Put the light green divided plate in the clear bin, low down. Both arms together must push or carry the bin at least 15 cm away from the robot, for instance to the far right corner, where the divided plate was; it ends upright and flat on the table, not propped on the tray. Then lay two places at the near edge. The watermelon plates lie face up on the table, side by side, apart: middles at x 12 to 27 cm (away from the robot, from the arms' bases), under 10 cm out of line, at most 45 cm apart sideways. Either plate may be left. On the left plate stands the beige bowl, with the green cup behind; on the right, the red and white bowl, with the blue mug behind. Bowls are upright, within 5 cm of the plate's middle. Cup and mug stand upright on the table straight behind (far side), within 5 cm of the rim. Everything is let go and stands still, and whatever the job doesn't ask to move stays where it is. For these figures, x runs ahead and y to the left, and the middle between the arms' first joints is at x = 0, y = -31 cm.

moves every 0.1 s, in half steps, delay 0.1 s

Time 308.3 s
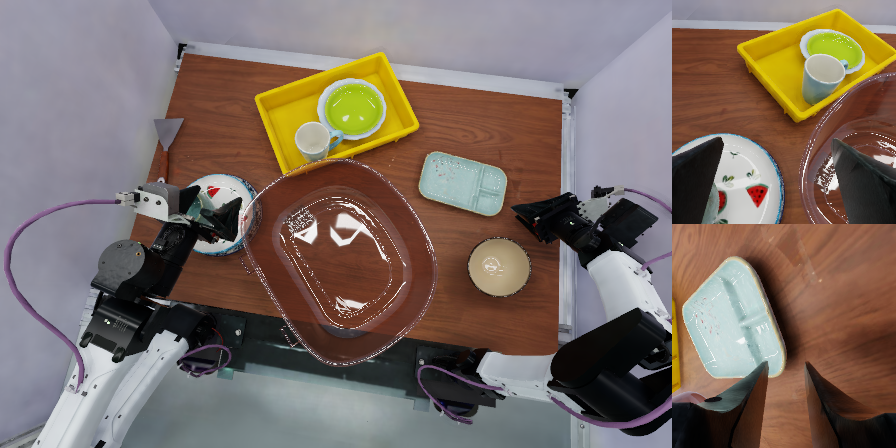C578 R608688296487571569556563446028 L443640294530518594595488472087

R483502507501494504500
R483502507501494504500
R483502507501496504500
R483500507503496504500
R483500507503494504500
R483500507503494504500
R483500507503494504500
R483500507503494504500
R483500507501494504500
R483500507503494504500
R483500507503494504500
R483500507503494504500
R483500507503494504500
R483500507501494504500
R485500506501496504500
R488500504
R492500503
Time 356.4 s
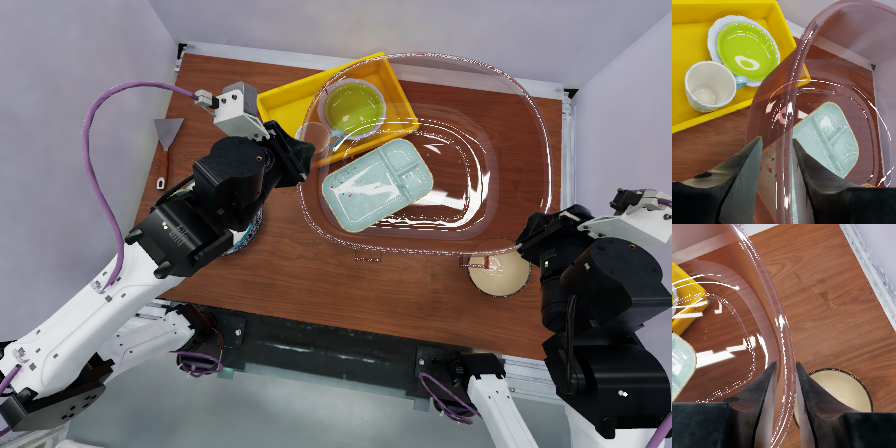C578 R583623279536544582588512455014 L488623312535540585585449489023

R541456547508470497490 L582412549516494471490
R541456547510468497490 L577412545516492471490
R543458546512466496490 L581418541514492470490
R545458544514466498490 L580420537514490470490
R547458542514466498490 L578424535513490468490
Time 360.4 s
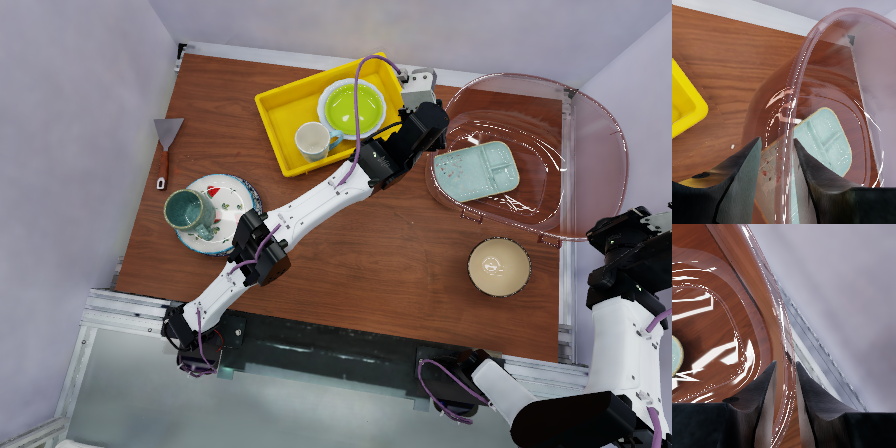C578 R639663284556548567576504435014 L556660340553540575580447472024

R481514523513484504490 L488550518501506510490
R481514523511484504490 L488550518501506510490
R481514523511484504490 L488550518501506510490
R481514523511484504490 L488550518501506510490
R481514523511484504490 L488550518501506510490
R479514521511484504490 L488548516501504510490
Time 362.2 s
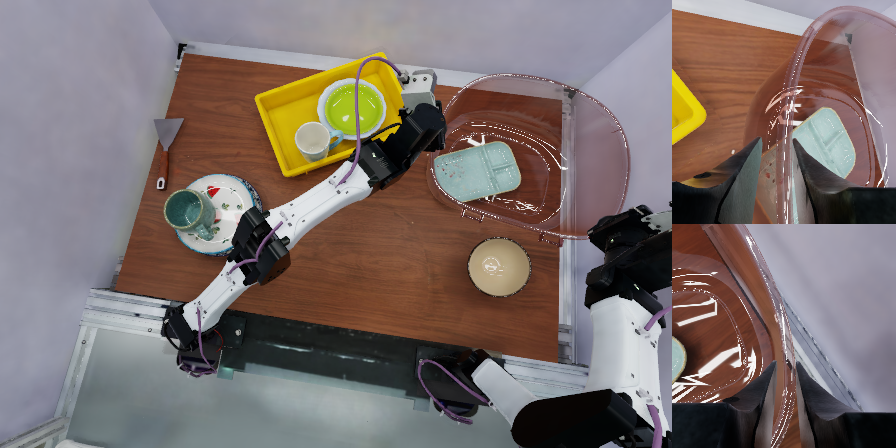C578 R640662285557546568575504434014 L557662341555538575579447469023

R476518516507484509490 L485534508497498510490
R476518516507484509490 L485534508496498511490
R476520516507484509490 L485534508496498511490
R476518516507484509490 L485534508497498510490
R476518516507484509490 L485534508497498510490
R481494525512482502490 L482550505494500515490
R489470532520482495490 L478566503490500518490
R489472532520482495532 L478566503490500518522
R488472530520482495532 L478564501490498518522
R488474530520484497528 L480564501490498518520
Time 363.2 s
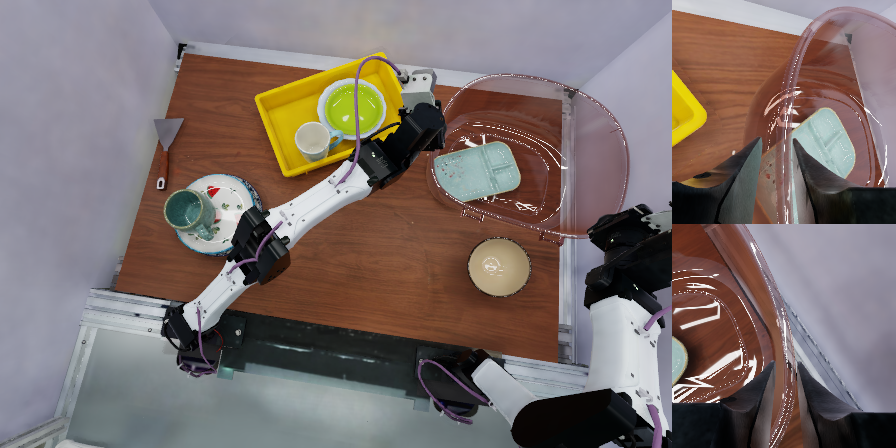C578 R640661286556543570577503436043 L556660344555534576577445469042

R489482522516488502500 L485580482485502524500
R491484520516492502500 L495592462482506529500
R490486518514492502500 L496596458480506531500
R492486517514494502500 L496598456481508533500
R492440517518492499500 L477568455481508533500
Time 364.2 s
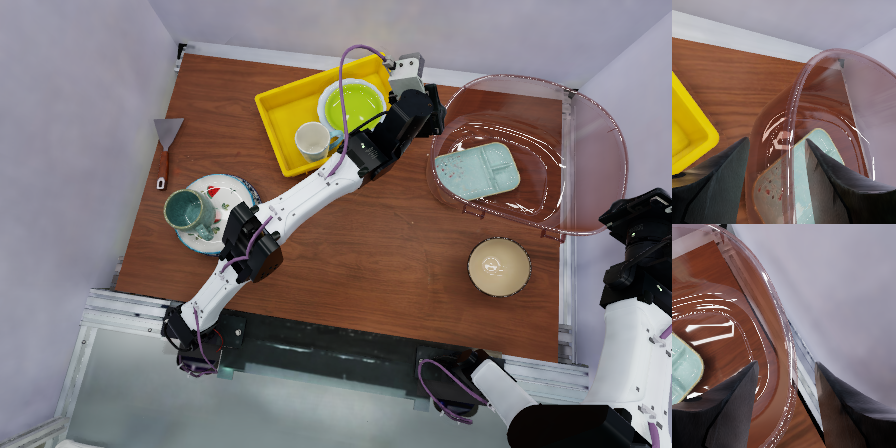C578 R640648288556540573579502439044 L552652347554530579576442470044

R493470495503502510500 L479490455487510522500
R497466494505504507500 L483508452485510524500
R499462496507504505500 L483516452484510527500
R502462498507504505500 L485516452484510527500
R502462498508504503500 L485514452484510527500
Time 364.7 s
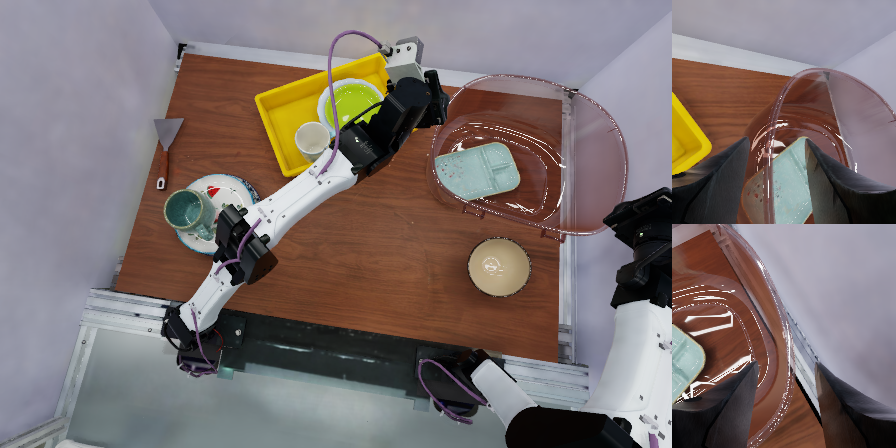C578 R640648285555546569578501437044 L551644347554527579574441469044

R502464500508504503500 L485516452483508525500
R504464499508504503500 L485520452484508527500
R504464499508504503500 L487522449483510525500
R505462503510504503500 L487522451483510525500
R503468504510502503500 L487526451483508525500
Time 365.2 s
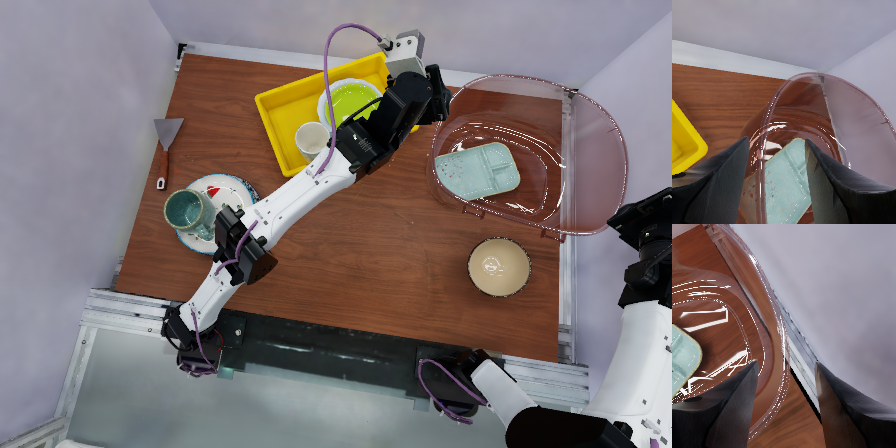C578 R640646284557549566576500435044 L550640347555526580574440468044

R503470506512502502500 L487530453484508527500
R503472508512502502500 L487534453484508527500
R503470510514502502500 L487532453484510527500
R503470510514500502500 L489534453484510527500
R504468512516500502500 L489536453484508527500
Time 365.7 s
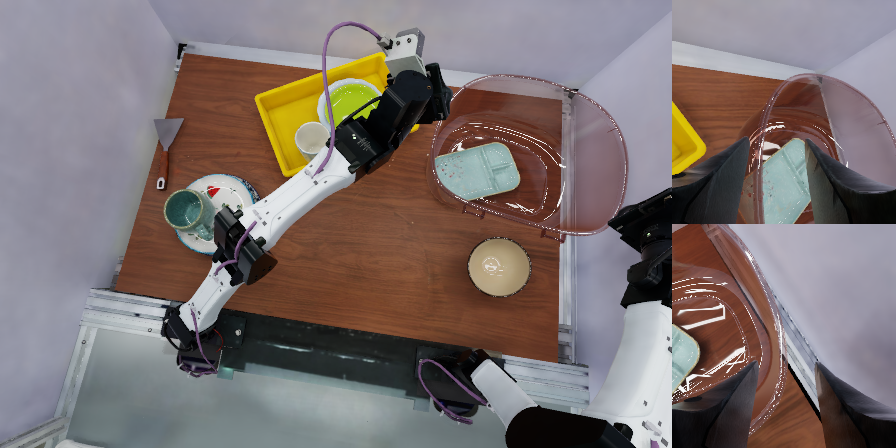C578 R640646283557550565576499435044 L550640346555526580574440468044

R504468512516500502500 L487536453484508527500
R504468512516500502500 L487536453484508527500
R504468512516500502500 L489536453484508527500
R504468512516500502500 L489536453484510527500
R502470512514500502500 L489536453484510527500
R500476512512500500500 L489536453484510527500
R499482510510500501500 L487536453484508527500
R499486508508500501500 L489536453484508527500
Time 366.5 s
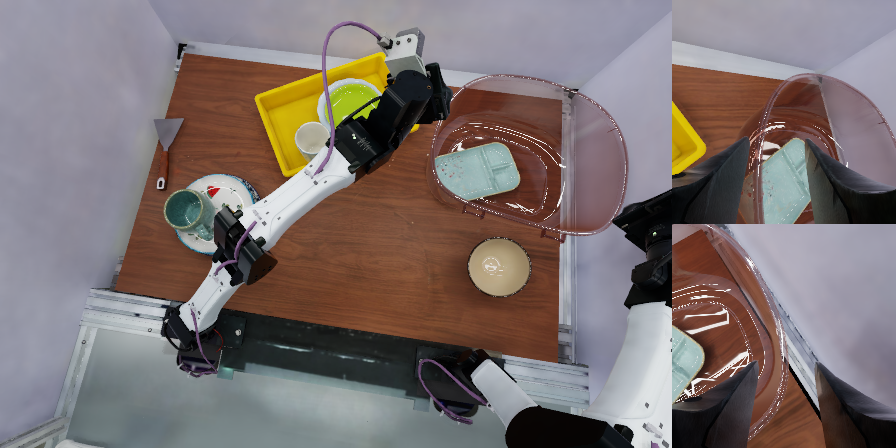C578 R640644284557549566575502434044 L550640346555526579574440469044

R501486506508500499500 L488536457486508526500
R501486506508498499500 L490540459486508526500
R501486506508498499500 L488544461486508526500
R501488506508498499500 L490546459484508527500
R499486508508498499500 L490544461484508527500
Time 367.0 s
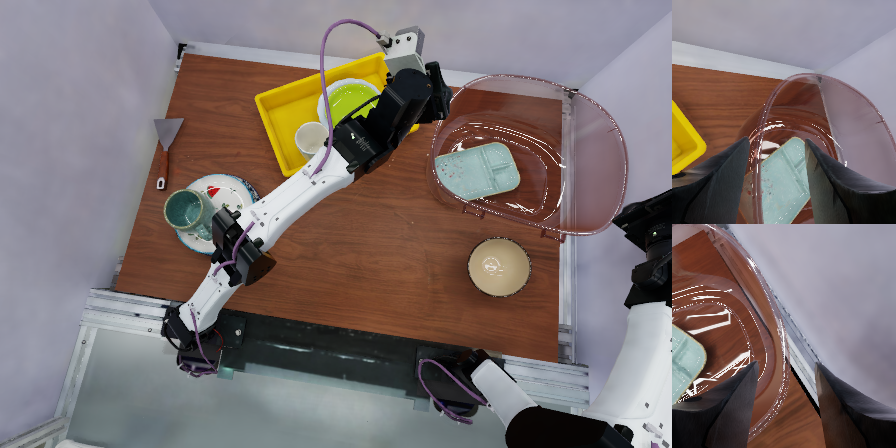C578 R640644284556549567576502435044 L550638346555526579574440468044

R499488508506500499500 L490546459484508527500
R499488506506500499500 L492544461486508526500
R501488506506500499500 L492550461486508526500
R503488504506500499500 L492550461486508526500
R503488504506500499500 L490550461486508526500
R501488506506500499500 L492550461486508526500
R501488506506500499500 L466566459479508535500
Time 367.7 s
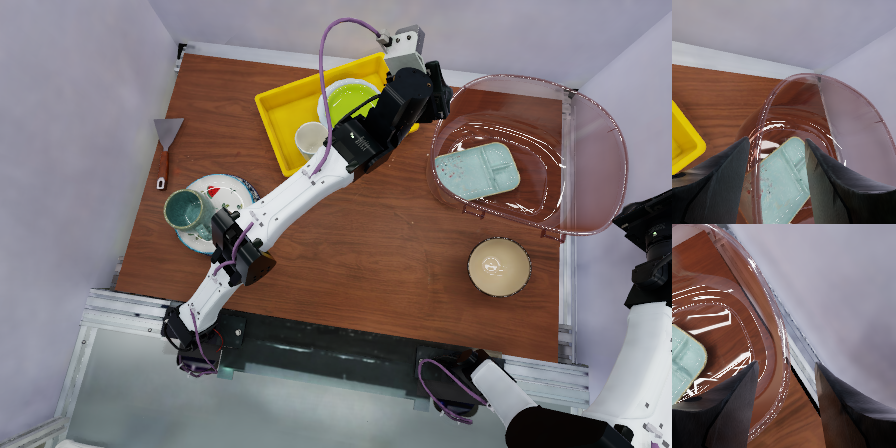C578 R640644284556548567576502435044 L550637346555526579574440468044

R501488506506500499500 L441586454474506542500
R503488506506500499500 L422600451471506549500
R501488506506500499500 L405602455470506555500
R501488506506500497500 L397596456470506557500
R501490506506500497500 L392600455468508559500
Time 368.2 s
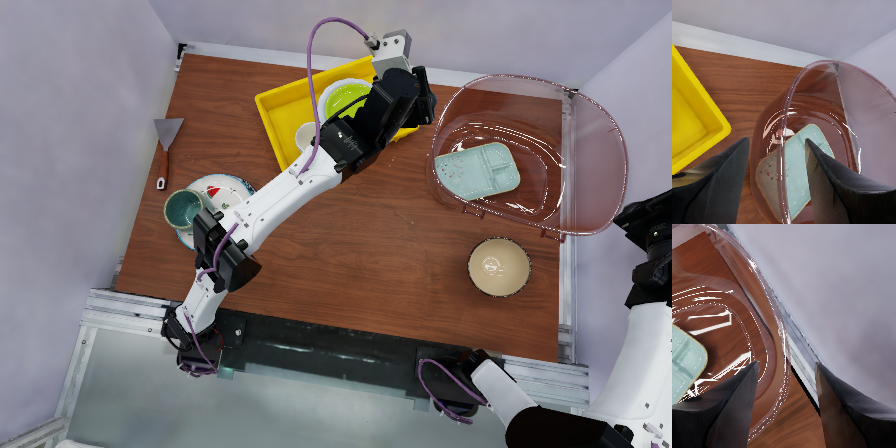C578 R640644284556548567576503434044 L540641344551536578579446473044

R503490504506500497500 L389608447467510561500
R503490504 L386610442465510562500
R500492502 L415600442467510553500
R501492504 L414598440467512553500
R500492502 L406594439467512553495
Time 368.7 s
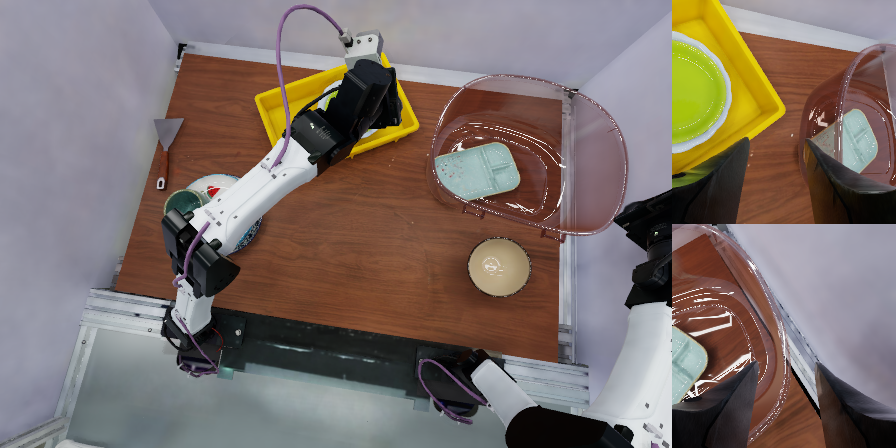C578 R640644284557548567576503435044 L525646344544548576587457477044

R500492502 L388600438464512556495
R500492502 L382592442466510556500
R500492502 L379582447465508552500
R500492502 L379578447465508550500
R500494502 L388576442462510546500
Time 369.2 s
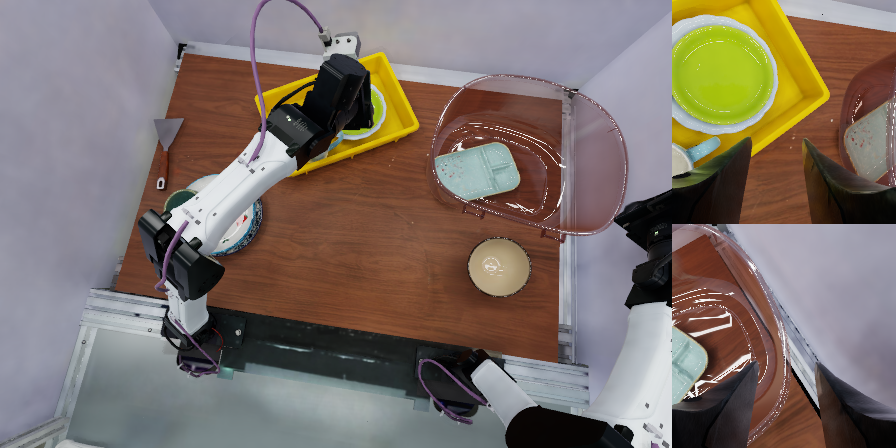C578 R640643284557547567575503434044 L510650345536559573593468480040

R498496502 L384574442460510544500
L382570442460510542500
L390570441459510540500
L386570442459510538500
L390570441457510537500
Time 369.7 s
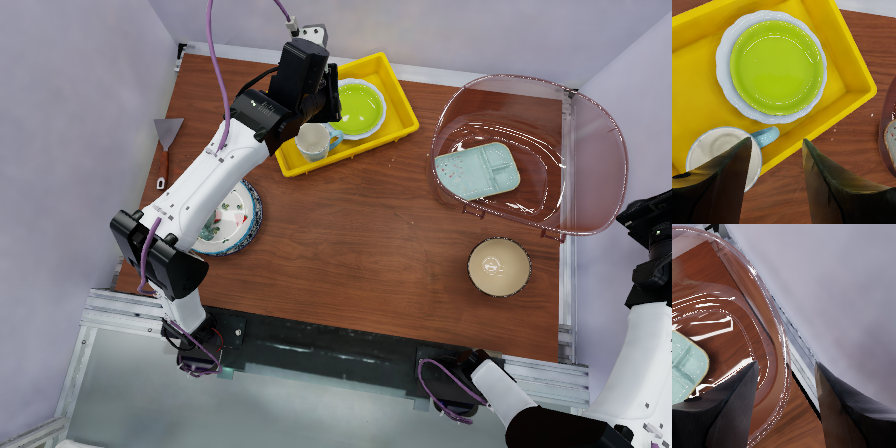C578 R641642285557546568575503434044 L492651348528566570596475485040

R497502496 L402570438459510534500
R497502496 L412574436458510532500
R498504498 L426574434460512528500
R498506498 L438574432461512526500
R498508498 L444576431463512526500
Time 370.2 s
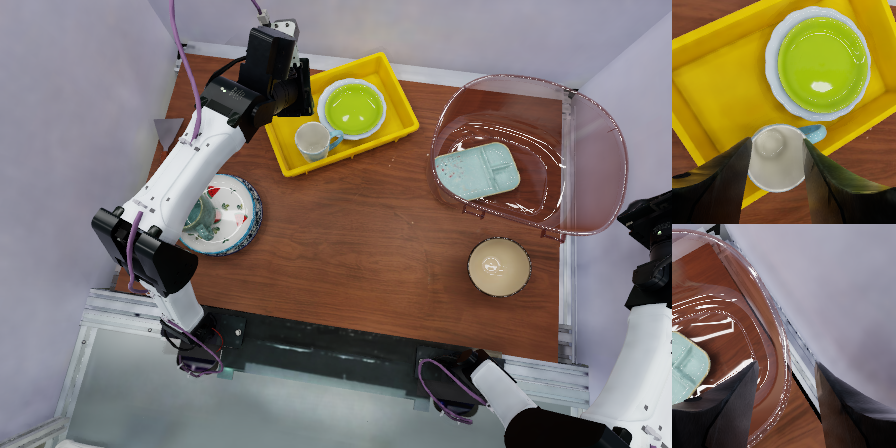C578 R641642285558545568575503434044 L479654350523571567597480488040

R498508498 L458568431465512523500
R498508500 L470568432467512521500
R498508500 L478564434468512519500
R498508498 L481570436470510518500
R498508498 L481570442472510518500
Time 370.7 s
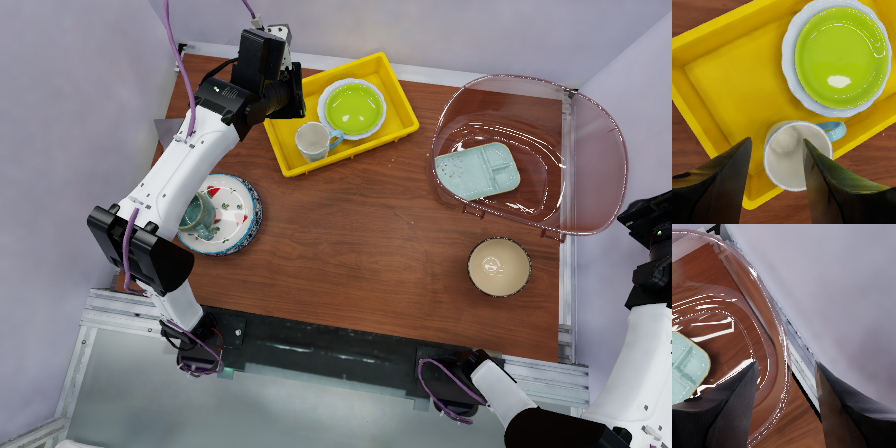C578 R641642285557545568575503434044 L476657350522573564598482488040

R498508498 L480568446474508518500
R498508498 L480564448476508518500
R498508498 L480558448476508518500
R498508498 L482554446474508518500
R498508498 L482548444474510516500
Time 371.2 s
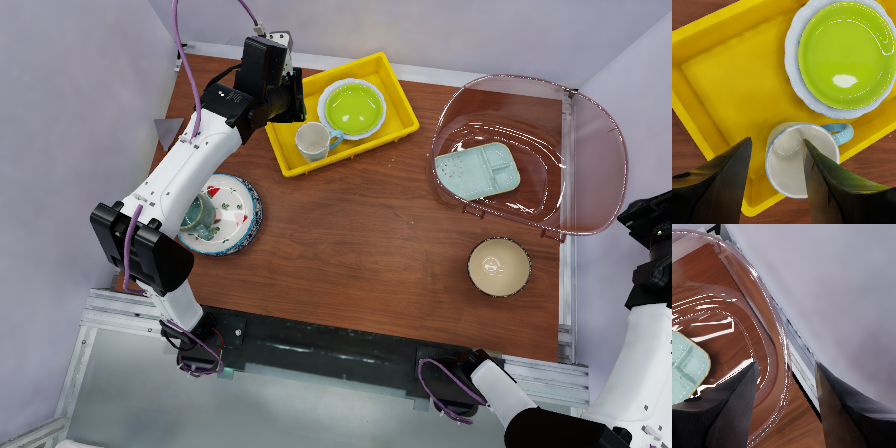C578 R641642285557545568575503435044 L476661350522573565598481488040

R498508498 L482548444474510516500
R498508498 L481550442474510518500
R498506498 L481550442472510518500
R500506498 L483550440472510518500
R500506498 L483550440472510518500
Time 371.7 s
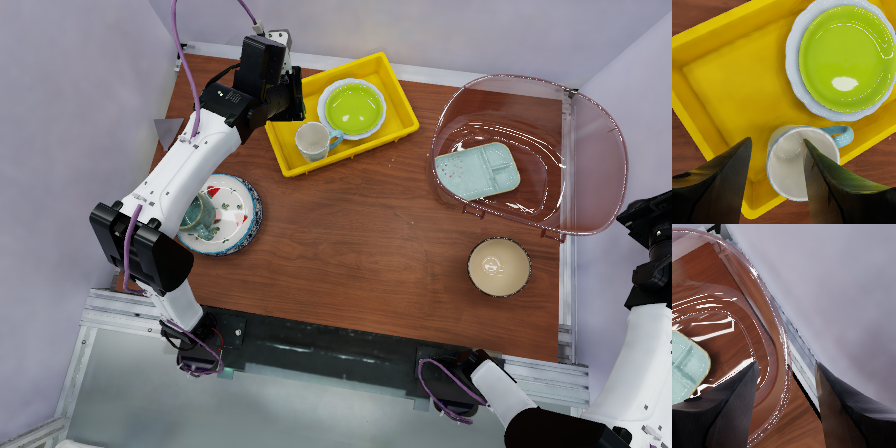C578 R640642285557545568576503435044 L475660351522573565598481488040

R500506498 L483552440472510518500
R498506500 L483552438472510518500
R498506500 L483550440472510518500
R498506500 L483550438472510518500
R500506498 L483552438472510518500
R500506498 L483552440472510518500
R500506498 L483550438472510518500
R500506498 L483552438472510518500
R500506498 L483552438472510518500
R500506498 L483552438472510518500
L483552438472510518500
L483552438472510518500
L483548442472508516500
L486538447476506514500
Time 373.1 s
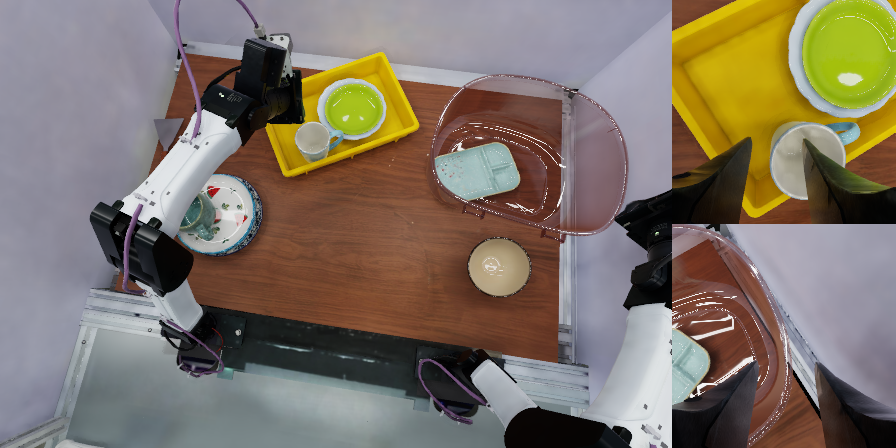C578 R640643285557546568576503435044 L474663349521575563598484487040

L487528455479504511500
L488524459481502509500
L488524461481502509500
L486524462481502509500
L488524461481502509500
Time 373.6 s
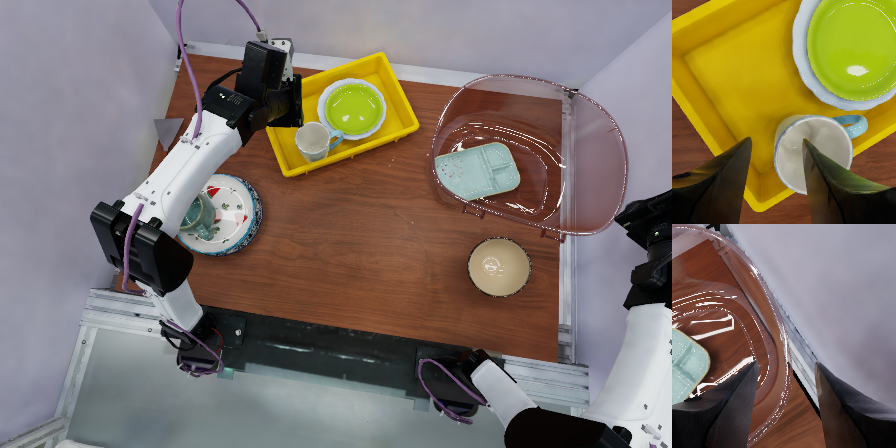C578 R640643285557546568576503435044 L474664348520576562598485486040

L489522463481502509500
L489522463483502509500
L489522463483502509500
L489522465483502509500
L489520465483500507500
L490544445471500512500
L493566426462502518500
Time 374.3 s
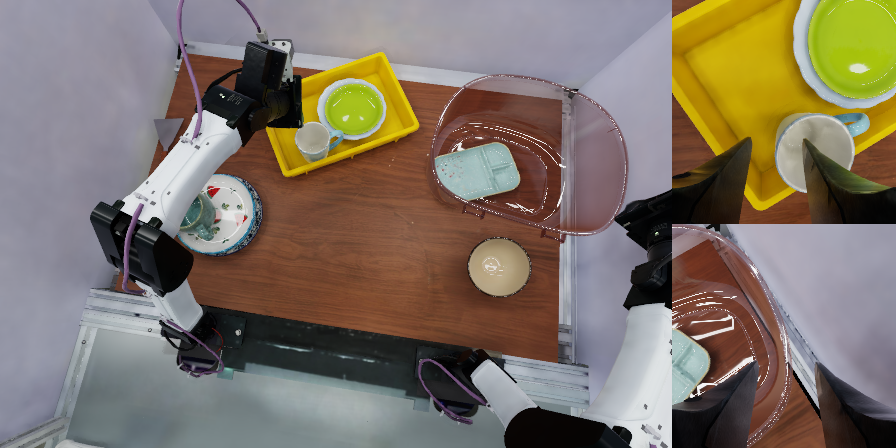C578 R640643285557546568576503435044 L474664348520577561598486486040

L497586422460500518500
L503600425460502518500
L507608436466500515500
L507606450471498512500
L502596461475496510500
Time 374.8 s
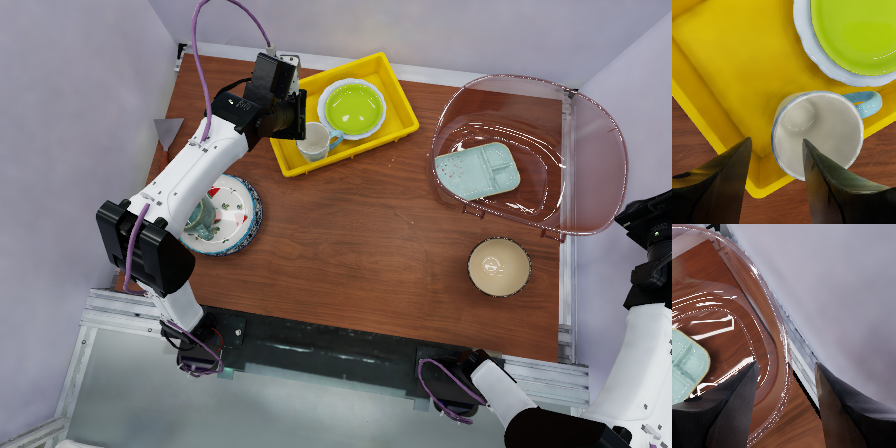C578 R640643285557546568576503435044 L475672341518583553598488485040

L502582471479496509500
L502566473481496509461
L500558474481496509461
L500558472481498509475
L501558467479498507495
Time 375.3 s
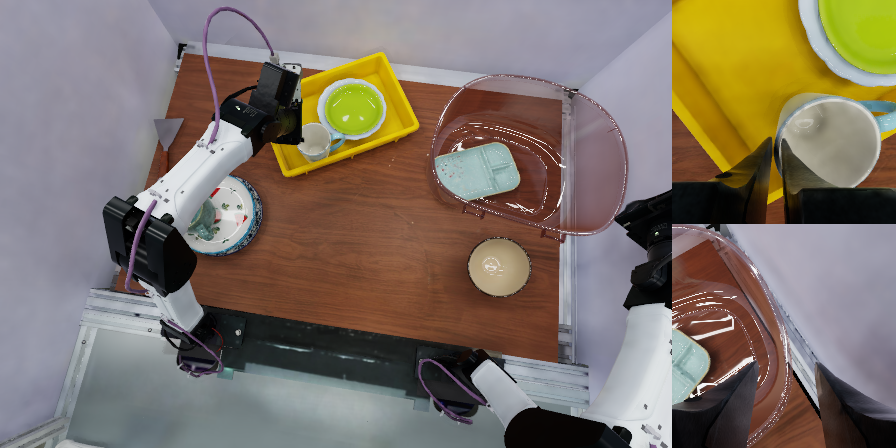C578 R640643285557546568576503435044 L475675342517583554598489486006

L501558467479498507495
L501558467479498507495
L506520473484498504495
L509482480490498501495
L512450482494498499495
L512420484498498498495
L512408484
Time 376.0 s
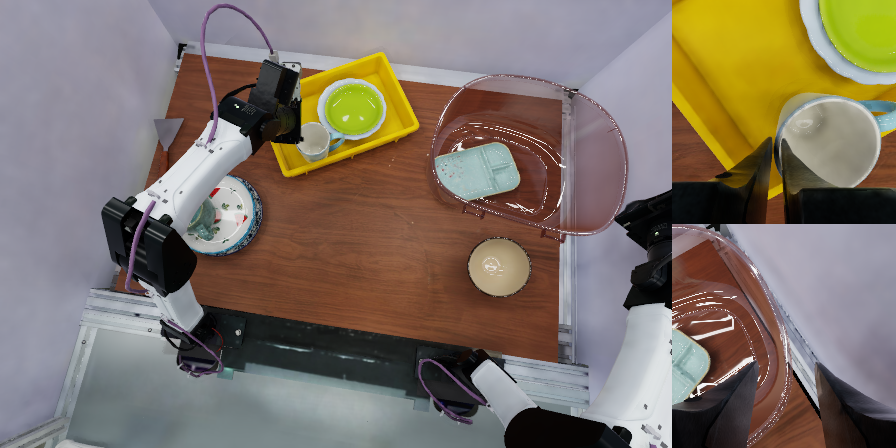C578 R640643285557546568576503435044 L475671342517583553598489486006

L508406483498498500495
L504420475494498503495
L502434473493498505495
L502466471489498506495
L502492471487498506495
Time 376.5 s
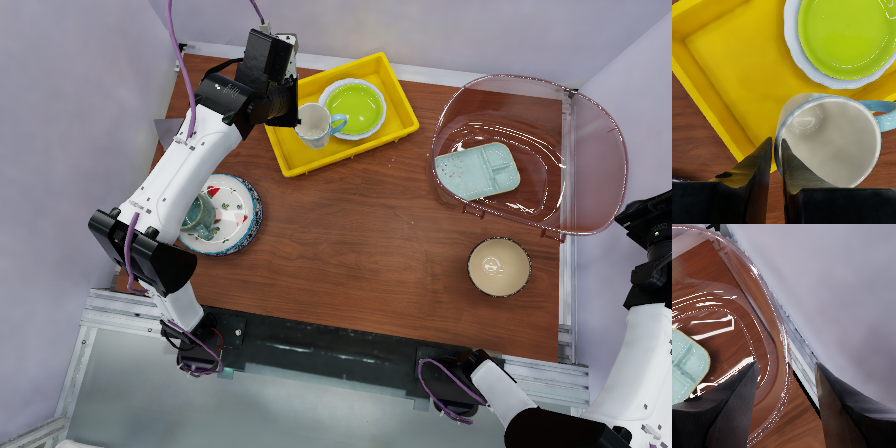C578 R640643285557546568576503435044 L476654343519580558598488485006

L502512473487498506495
L503516477487498506495
L506514483488498504495
L508512485490498503495
L508512485490498503495
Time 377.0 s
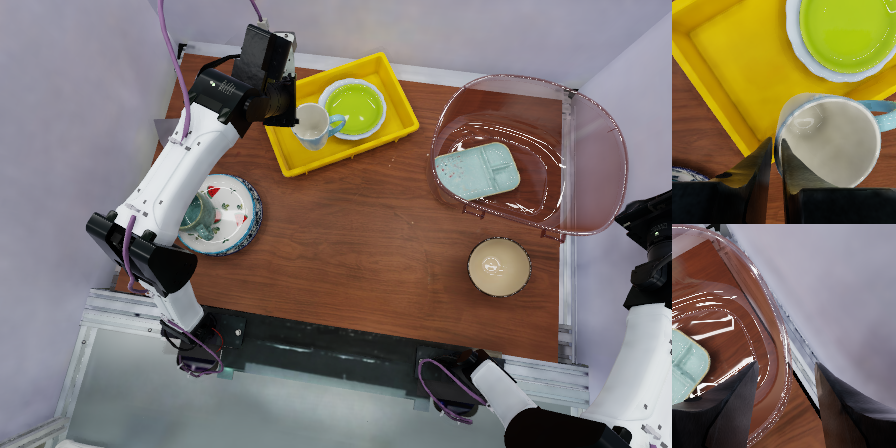C578 R640643285557546568576503435044 L475654341517581556598489485006

L508510487492498503495
L508510487492498503495
L508510487492498503495
L510510486492498501495
L510510486492498501495
L508510489492498501495
L507508491492498501495
L505508493494498501495
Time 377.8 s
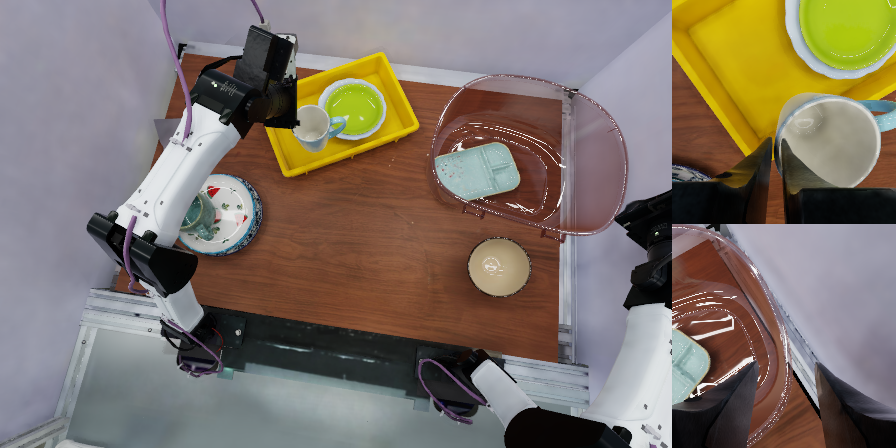C578 R640643285557546568576503435044 L475655340517582555598490485006

L507508493494496501495
L507508493494498501495
L507508493494498501495
L507508493494498501495
L507508493494498501495
L507508493494498501495
L505506493494496501495
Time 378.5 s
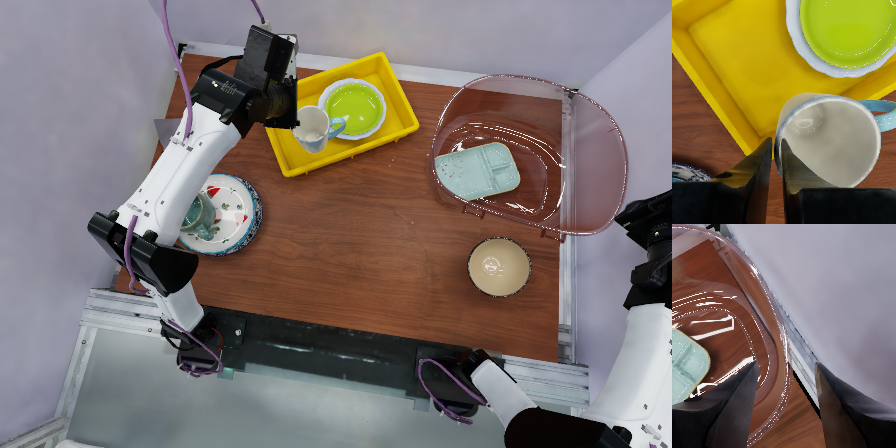C578 R640643285557546568576503435044 L475655340517582554598490485006

L503504495
hold
hold
hold
hold
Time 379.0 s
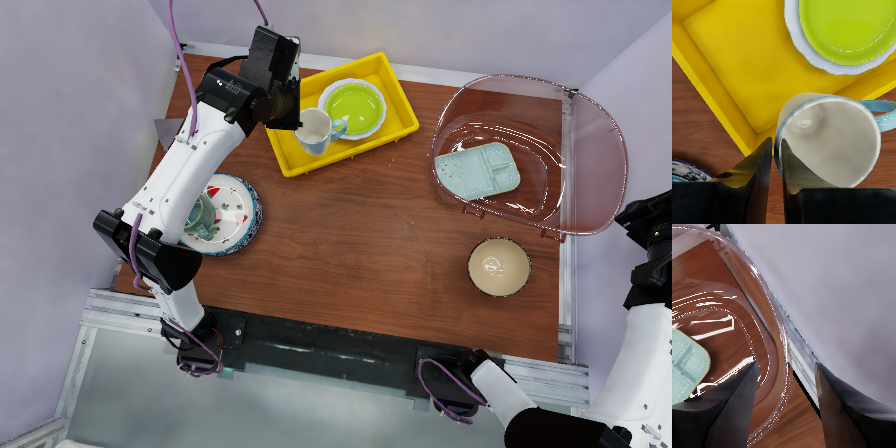C578 R640643285557546568576503435044 L476656339516584553599490486006

L522488485500506500495
L544478469500514498495
L568482454500522498495
L580490442501526496495
L580502438499528494495
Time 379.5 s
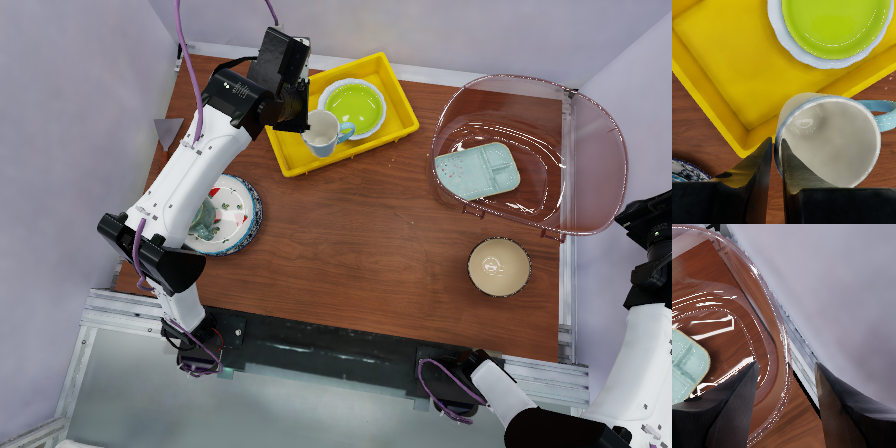C578 R640643285557546568576503435044 L484653335519583553597490480006

L559504449499522494495
L556502453501520494495
L558494457507518491495
L570492453509520491495
L557488459509516491495
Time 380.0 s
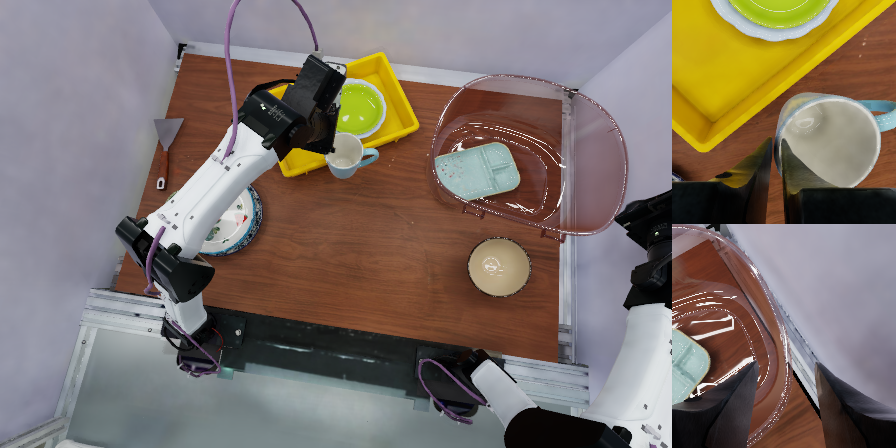C578 R640643285557546568576503435044 L497659325525585547594490468006

L557490459509512491495
L556498466509508491495
L561508463509506491495
L550502468507504491495
L558500467509508491495
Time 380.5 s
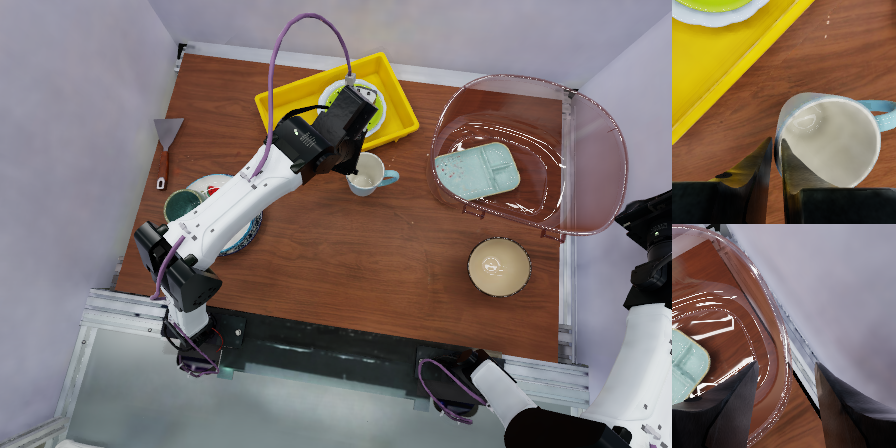C578 R640643285557546568576503435044 L509663316530584545591489460006

L562500469507512491495
L572504465507516491495
L562508469505514493495
L568514466505518493495
L574514467505522491495
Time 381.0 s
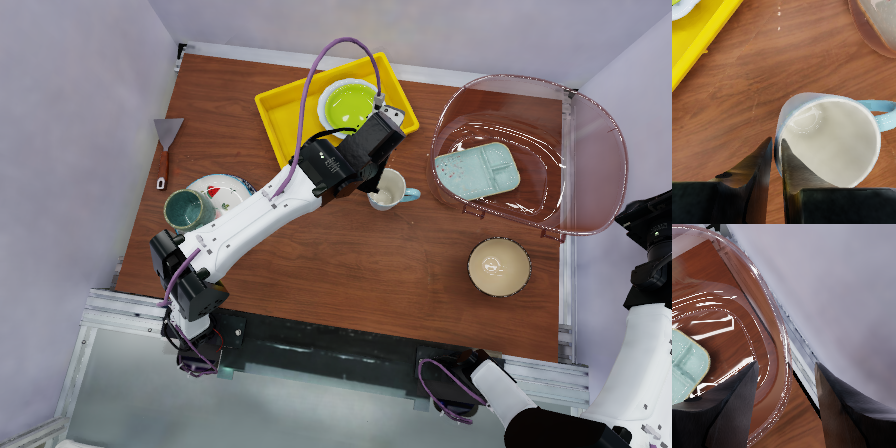C578 R640643285557546568576503435044 L520664308536583543587488451006

L582508464504526489495
L567500474504522489495
L549520479503520493495
L534542481501516496495
L524558484502514500495
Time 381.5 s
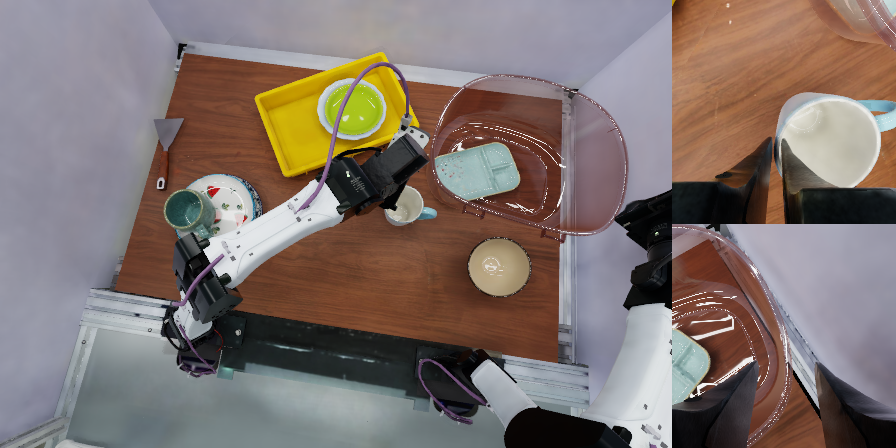C578 R640643285557546568576503435044 L530667302542582540582486444006

L516572486500512500495
L512572488500512502495
L511554494502510498495
L512534500503508495495
L495548493499508504495
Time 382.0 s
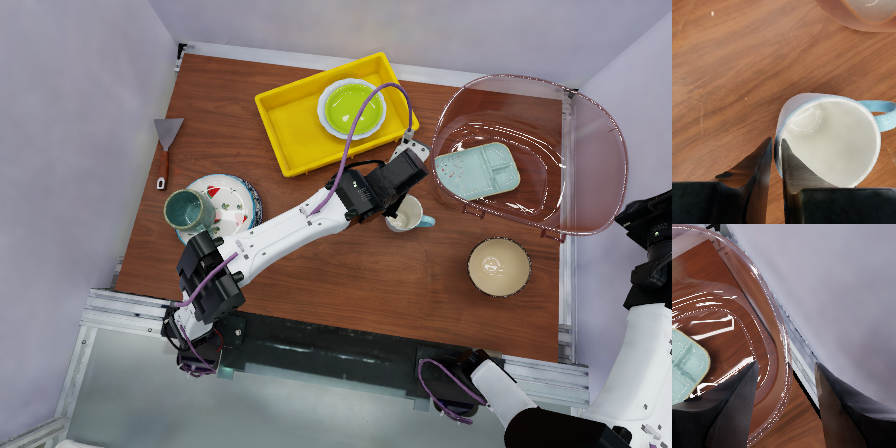C578 R640643285557546568576503435044 L531676301542582539580486442006

L475568483492508517495
L471568482491508520533
L471568480491508520533
L471568480491508520528
L471564482490508518500
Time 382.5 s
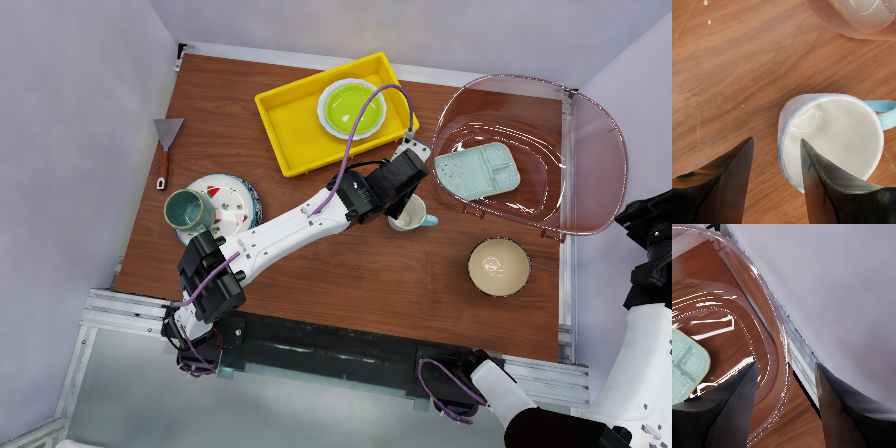C578 R640643285557546568576503435044 L532677301543582539580486442038

L473558482492508517500
L475554483492508517500
L475554483492508517500
L472522490494506515500
L469492496494506513500
L468462501494504513500
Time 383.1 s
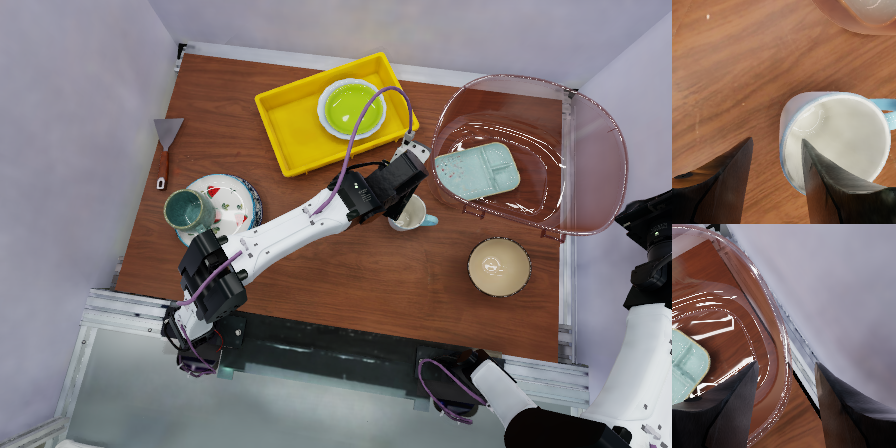C578 R640643285557546568576503435044 L531678300541582538580487442038

L468440505496504513500
L470436500496504513500
L465446497494504515500
L471450492496504515500
L476448491498504512500
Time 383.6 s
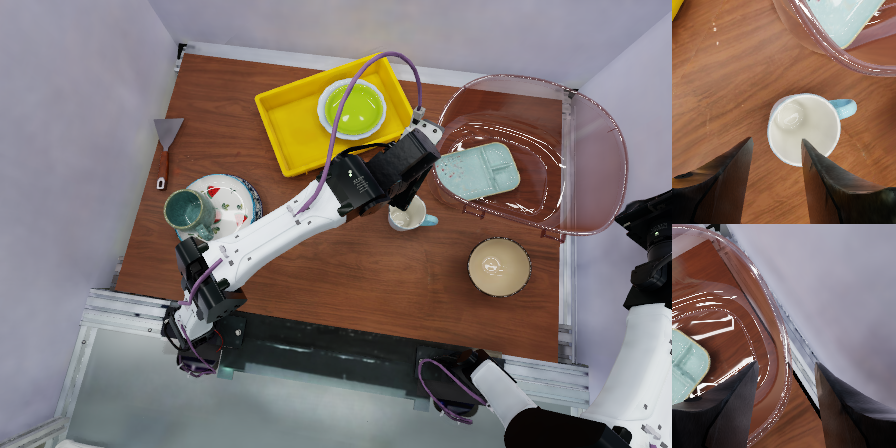C578 R640643285557546568576503435044 L534655302547578542579484441038

L476482489496504515500
L470516490493504519500
L468548490491504524500
L471556492491504524500
L477548497493504519500
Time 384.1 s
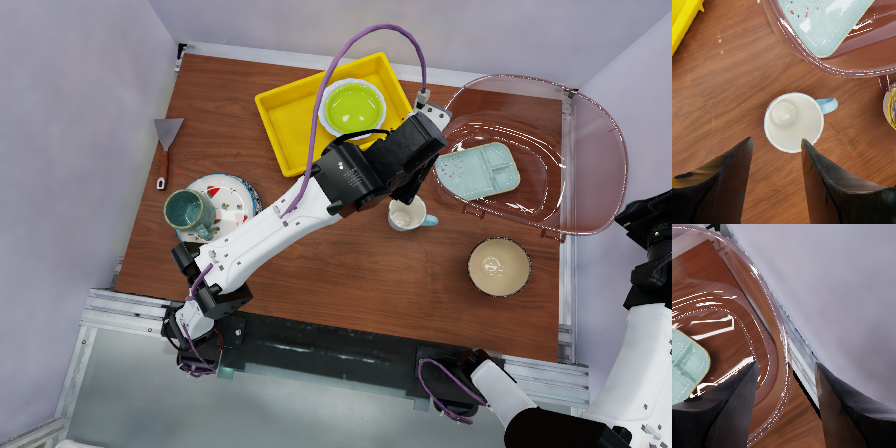C578 R640643285557546568576503435044 L533648301548577542579483441038

L480542499494504517500
L480542499494504517500
L480540499494504515500
L482538499496504515500
L482538501496504515500
L482538499496504515500
L482538499496504515500
L482538501496504515500
L482538501496504515500
L482538499496504515500
L482538499496504515500
L482538499496504515500
L482538501496504515500
L482538501496504515500
L482538499496502515500
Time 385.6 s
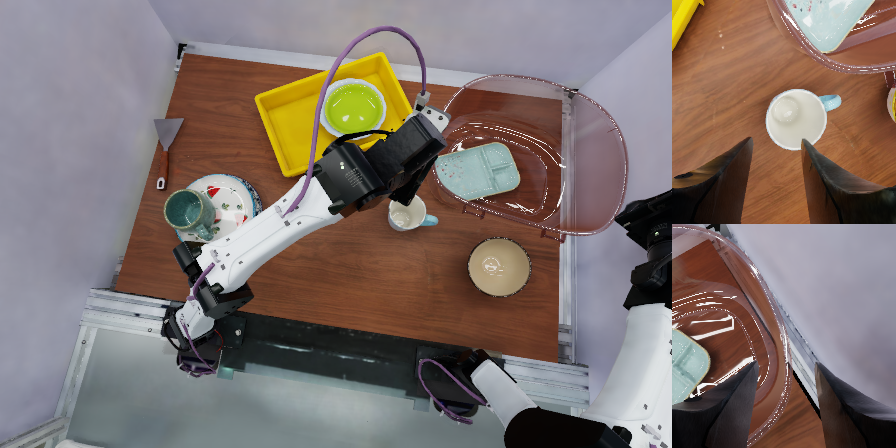C578 R640643285557546568576503435044 L533649301547578542579484441038

L482538499496502515500
L482538499496502515500
L482536499496502515500
L482538499496502515500
L482538501496502515500
L453538497493506521500
L422540495492510527500
L402540492492514531500
L385520490494514527500
L380490495497514521500
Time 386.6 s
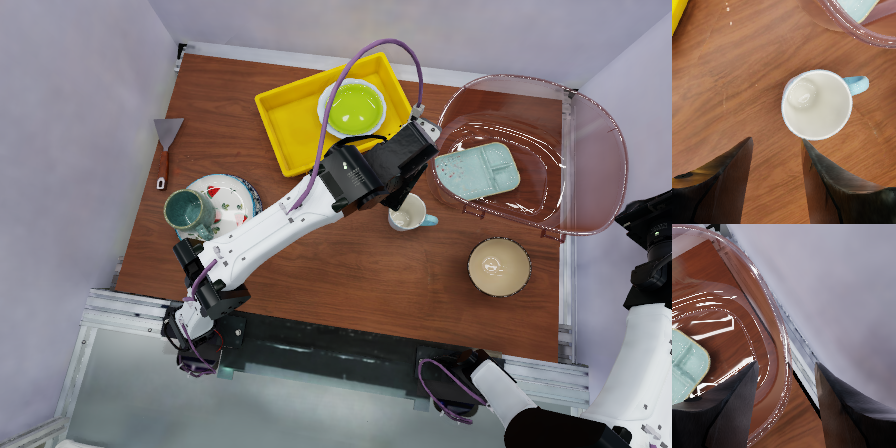C578 R640643285557546568576503435044 L524658300537585536578492438038

L380476497498516516500
L406480495500514514500
L406498492496512517500
L401512486495512519500
L387518486491510522500
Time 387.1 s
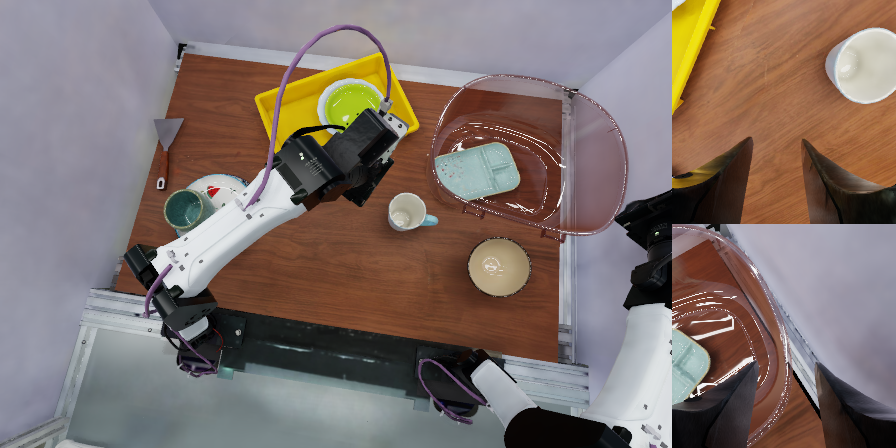C578 R640643285557546568576503435044 L508655301533588535576498435038

L404508490494508517500
L404498496497502510500
L402500492499500510500
L392506494499498510500
L389502500501494508500
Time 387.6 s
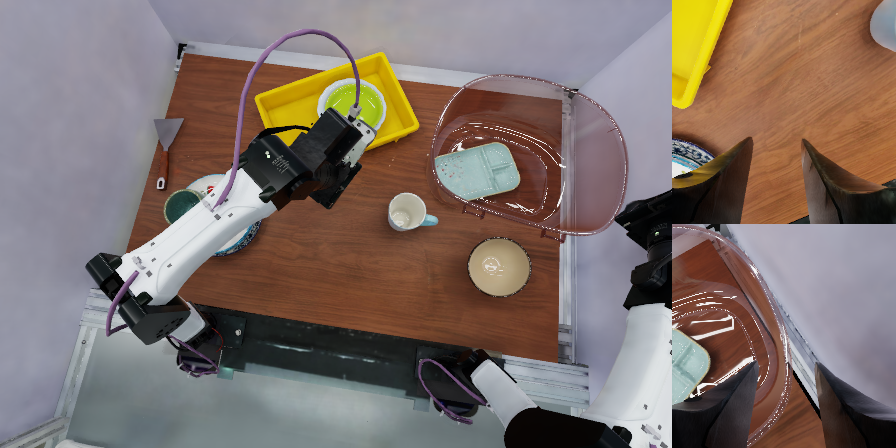C578 R640643285557546568576503435044 L491657300525591534577502436038

L391502502503494506500
L393506498501494506500
L420506493
L422506493501498504500
L418508490499502504500
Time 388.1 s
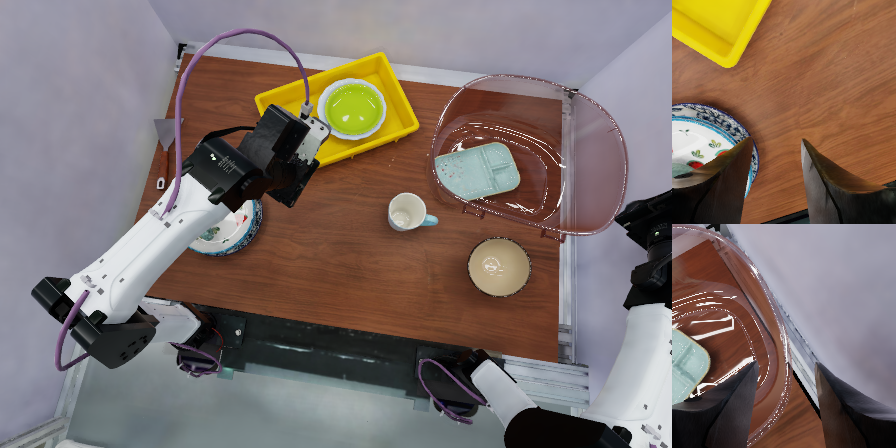C578 R640643285557546568576503435044 L474656301521590537581505442038

L403514486497500507500
L417508488
L421508485499504504500
L420510479497508507500
L405516475493508507500
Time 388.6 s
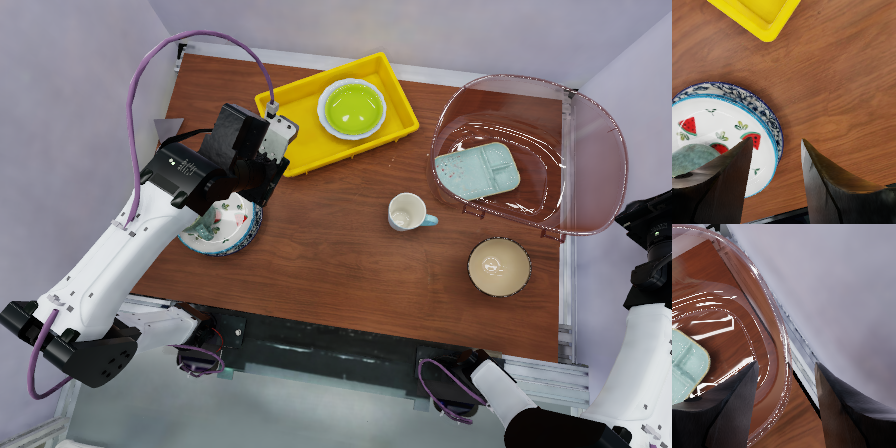C578 R640643285557546568576503435044 L459656301518591538583507444038

L418512480495506507500
L418512478493508505500
L417514472491512505500
L404514467491512505500
L422514467491510505500
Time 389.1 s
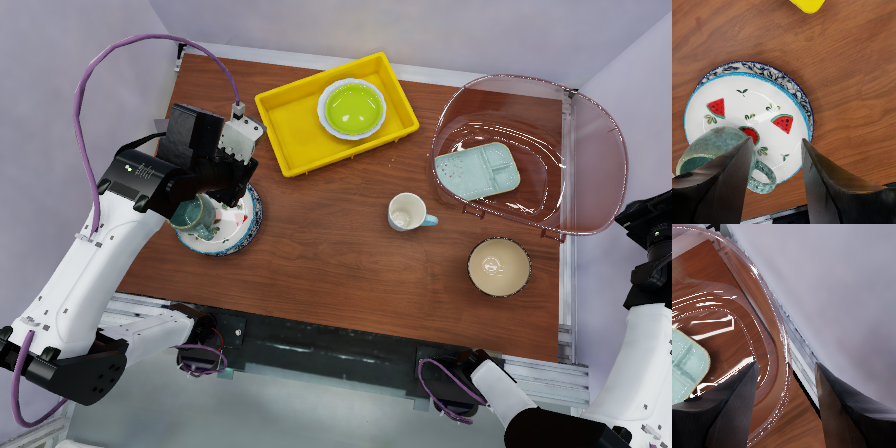C578 R640643285557546568576503435044 L443655302516590540584510446038

L427512468491514505500
L427512470493516505500
L415516472490516503500
L403518474493514505500
L409518475494516503500
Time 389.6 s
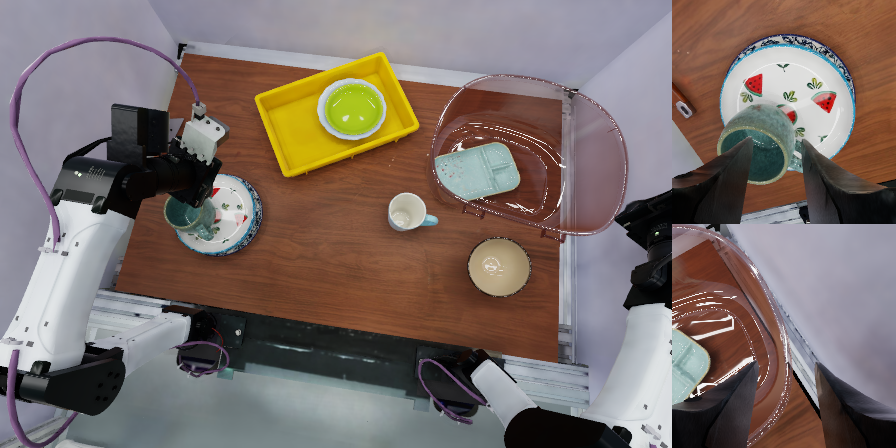C578 R640643285557546568576503435044 L426654302513590542583513446038

L426520474494518503500
L436526475494518501500
L448528479494518501500
L457532480494516499500
L465528485496514499500
